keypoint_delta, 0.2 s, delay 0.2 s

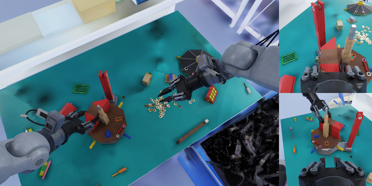R 79 662 311, -72 69 -9, -14 -3 99, 23. L -193 749 275, 35 72 60, 86 1 -51, 53. Camera 906, 0 89 45, 100 0 0

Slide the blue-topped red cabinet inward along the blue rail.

R500500500501500496499500504 L493461488530501481468500518
